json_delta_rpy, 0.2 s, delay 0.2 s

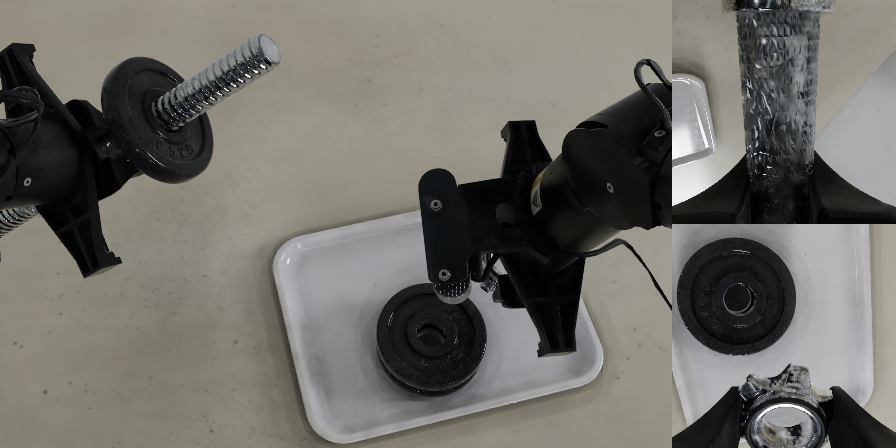R 288 -136 125, 20 11 -97, 98 3 21, 45. L 376 146 174, 51 -50 -70, 86 33 39, 21. Camera 9 15 707, 48 -4 -87, -7 -100 0

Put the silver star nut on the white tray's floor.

{"right": {"position": {"x": -3.9, "y": -11.5, "z": -12.5}, "rotation": {"roll": -1.3, "pitch": 3.3, "yaw": -6.8}, "grip": 0.33}, "left": {"grip": 0.00}}
